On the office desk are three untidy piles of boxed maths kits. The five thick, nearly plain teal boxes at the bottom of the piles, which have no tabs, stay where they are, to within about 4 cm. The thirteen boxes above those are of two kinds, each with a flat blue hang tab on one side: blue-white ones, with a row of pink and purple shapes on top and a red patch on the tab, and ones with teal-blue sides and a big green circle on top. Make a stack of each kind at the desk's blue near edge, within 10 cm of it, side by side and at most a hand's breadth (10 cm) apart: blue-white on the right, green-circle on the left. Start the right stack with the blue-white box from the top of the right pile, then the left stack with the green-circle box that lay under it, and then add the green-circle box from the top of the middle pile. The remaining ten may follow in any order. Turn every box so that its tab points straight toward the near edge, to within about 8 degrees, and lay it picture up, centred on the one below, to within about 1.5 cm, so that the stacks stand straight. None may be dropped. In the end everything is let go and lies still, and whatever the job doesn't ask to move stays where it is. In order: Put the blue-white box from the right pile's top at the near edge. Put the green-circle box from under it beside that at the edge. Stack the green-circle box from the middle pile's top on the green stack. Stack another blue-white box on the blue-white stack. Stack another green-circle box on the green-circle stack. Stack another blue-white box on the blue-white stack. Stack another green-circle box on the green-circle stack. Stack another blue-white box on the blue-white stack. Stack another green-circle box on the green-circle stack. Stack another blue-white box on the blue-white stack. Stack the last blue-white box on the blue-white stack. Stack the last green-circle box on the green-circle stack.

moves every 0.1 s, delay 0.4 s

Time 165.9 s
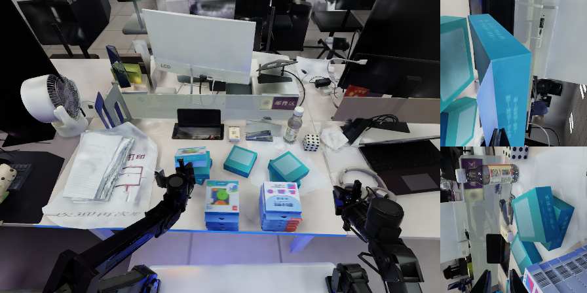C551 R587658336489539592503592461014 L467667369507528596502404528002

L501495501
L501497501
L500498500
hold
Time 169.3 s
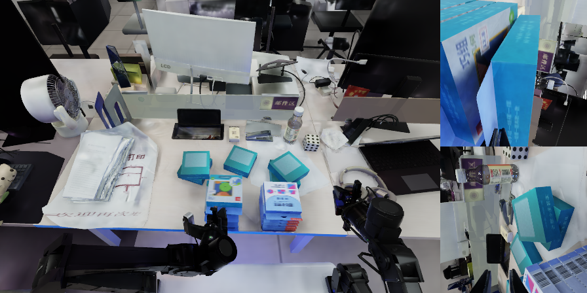C551 R587658336489539592503592461014 L497671327523536590504407536002

L495511500501498502499
L494508500501498502499
L494505500500498502499
L494504501500498503499
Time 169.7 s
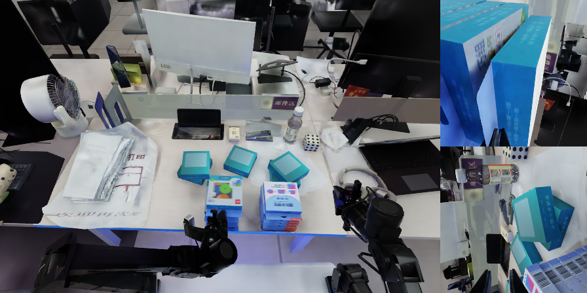C551 R587658336489539592503592461014 L497674327522537590504407537002

L494504501501498503499
L495504500501498503499
L495503500501498503499
L495503501500498503499
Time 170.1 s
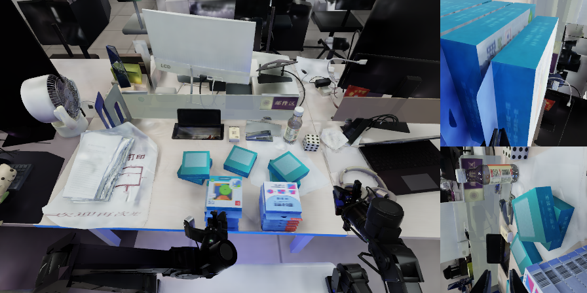C551 R587658336489539592503592461014 L497676326523537590503407537002

L496502501
L498501500
hold
hold
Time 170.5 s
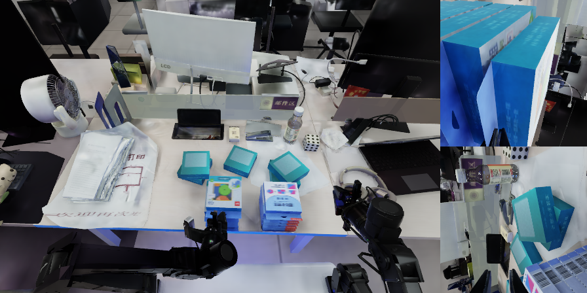C551 R587658336489539592503592461014 L497676326521537591504407537002

hold
hold
L500500500500500500514
L500499500500500500508
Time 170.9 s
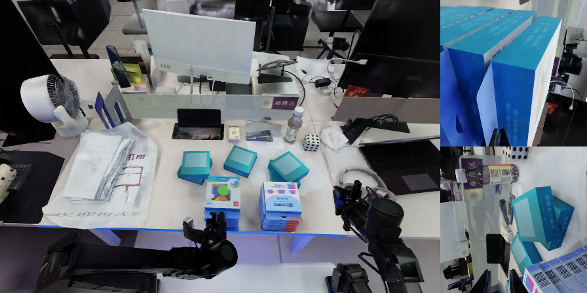C551 R587658336489539592503592461014 L496677326520537591505407537002

L500500498500500500505
L500500497
L497496487500501500506
L495492477500501500506
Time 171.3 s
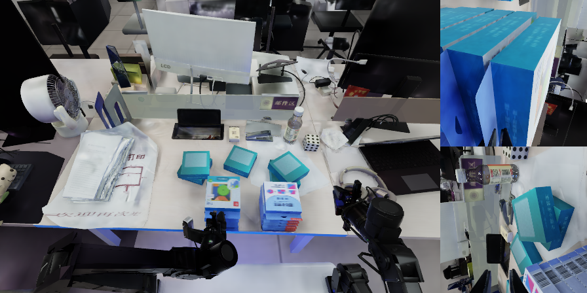C551 R587658336489539592503592461014 L496676327520537591505407537008

L490475481499500500508
L485459490499499501505
L477452499500499501513
L471456503500500503511
